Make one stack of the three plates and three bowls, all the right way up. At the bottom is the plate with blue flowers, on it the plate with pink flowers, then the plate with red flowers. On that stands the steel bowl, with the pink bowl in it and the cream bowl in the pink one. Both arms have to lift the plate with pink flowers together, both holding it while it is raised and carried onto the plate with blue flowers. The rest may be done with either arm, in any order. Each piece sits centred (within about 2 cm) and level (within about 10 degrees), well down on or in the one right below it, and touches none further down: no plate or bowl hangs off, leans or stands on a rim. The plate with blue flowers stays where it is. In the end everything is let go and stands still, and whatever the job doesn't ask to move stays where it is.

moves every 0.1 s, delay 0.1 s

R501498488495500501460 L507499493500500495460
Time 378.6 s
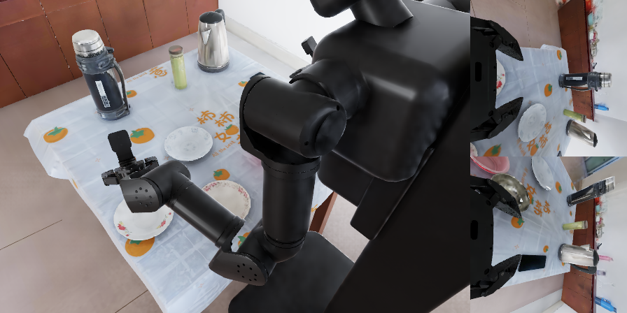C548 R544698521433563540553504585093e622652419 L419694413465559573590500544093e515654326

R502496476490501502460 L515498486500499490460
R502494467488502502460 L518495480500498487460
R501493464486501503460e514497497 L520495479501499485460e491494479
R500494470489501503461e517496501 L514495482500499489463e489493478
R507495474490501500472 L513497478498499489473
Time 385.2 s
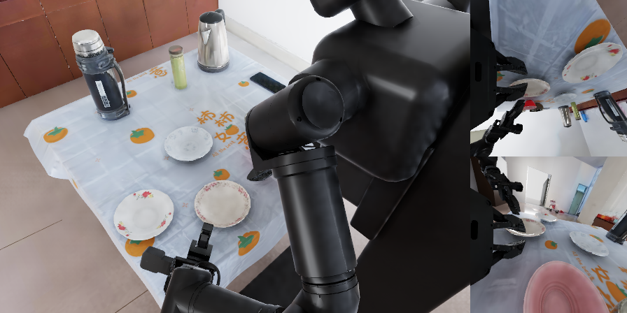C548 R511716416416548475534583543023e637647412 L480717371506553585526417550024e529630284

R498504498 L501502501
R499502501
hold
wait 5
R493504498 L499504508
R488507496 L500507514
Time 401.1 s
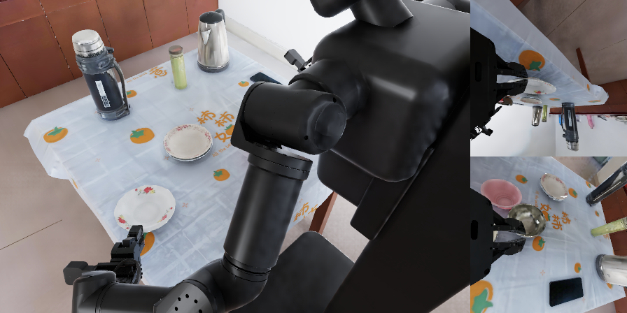C548 R539710497446583513560527576012e644624462 L432713371497551586498414551005e492634298

L499495503
L499495503
L499494504
L499494504
L499496503
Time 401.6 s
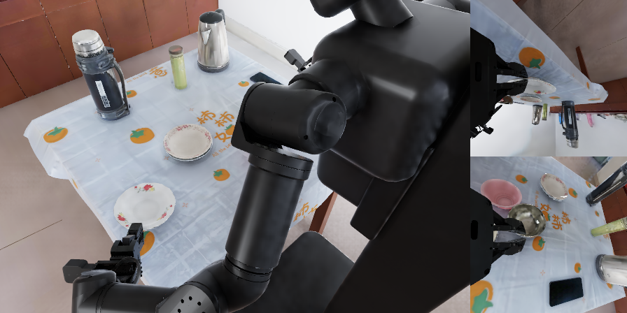C548 R539710497446583513560527576012e644624462 L432713371497551586498414551005e492635297

L499498501
hold
hold
hold
L502487505
L504474510
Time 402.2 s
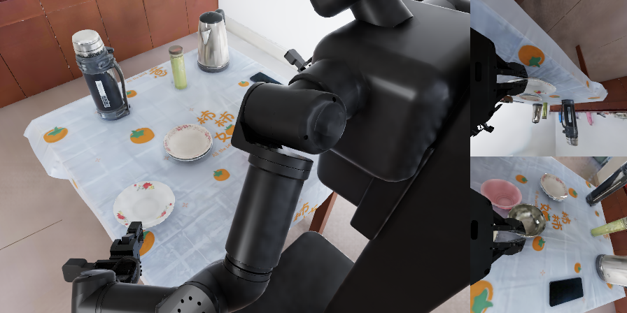C548 R539710497446583513560527576012e644624462 L432709373497551586498414551005e494636298

L506472521
L509480528
L512484532
L511487534e510508505
L511491535e509507506
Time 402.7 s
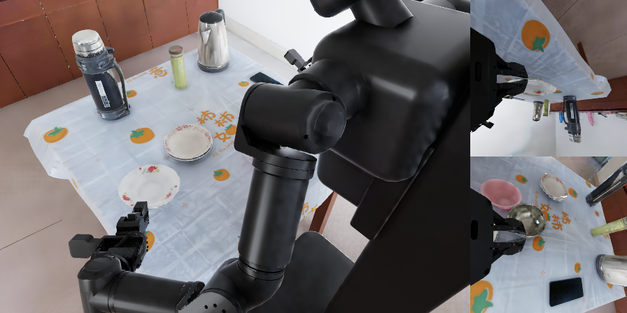C548 R539710497446583513560527576012e644624462 L436701385496550587498413550005e500639299

L515497535
L511499522
L508497524
L509500529
L515498539
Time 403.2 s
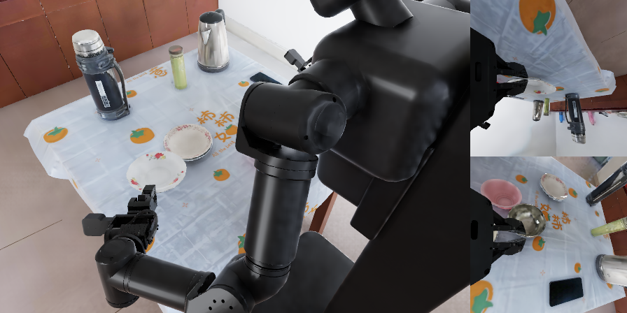C548 R539710497446583513560527576012e644624462 L442701400497551586498414551005e504644304

L509498525
L508498524
L509501529
L515501538
L509500525
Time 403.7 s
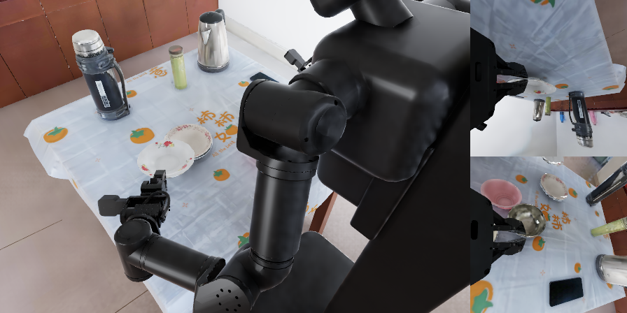C548 R539710497446583513560527576012e644624462 L447702414497550586498414550005e507648312

L508500524
L509503529
L515502538
L509500525e499502505
L508500524e497501504
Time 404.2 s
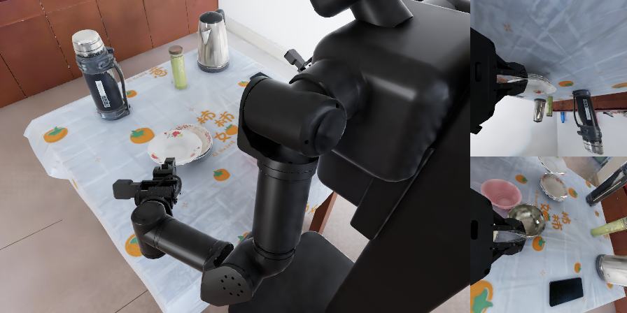C548 R539710497446583513560527576012e644624462 L450703426497550587498413550005e508651319

L511505528
L517506536
L510503524
L507505521e495500506
L507509522e493500506
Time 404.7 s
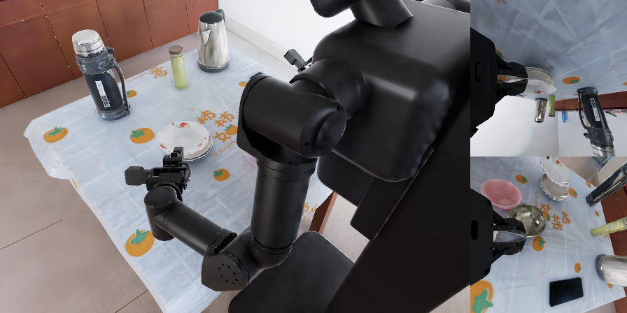C548 R539710497446583513560527576012e644624462 L454707439496550587498413550005e508652324

L512509524
L509507520
L505504515
L504506509e493498500
L502508505e491497497
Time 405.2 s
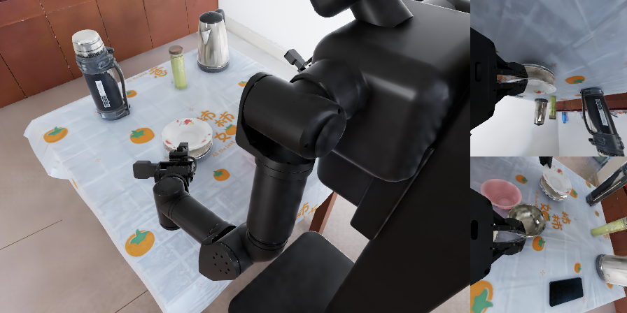C548 R539710497446583513560527576012e644624462 L457710446496549587498413549005e506653327

L502510502
L502508503
L501507503
L501507503
L502507504e493498499
